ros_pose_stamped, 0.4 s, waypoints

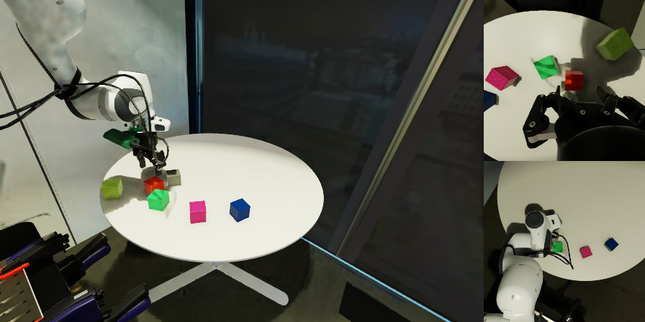R 521 215 93, 0 0 -100, -11 99 0, 89. Camera 212 -416 509, 72 51 -47, 61 -78 9
pose: {position: {x: 0.5215, y: 0.2153, z: 0.0931}, orientation: {x: -0.055, y: 0.998, z: -0.001, w: 0.000}}
gripper: {position: 0.0888}

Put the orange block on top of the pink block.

pose: {position: {x: 0.5284, y: 0.2123, z: 0.0330}, orientation: {x: -0.049, y: 0.999, z: 0.002, w: 0.000}}
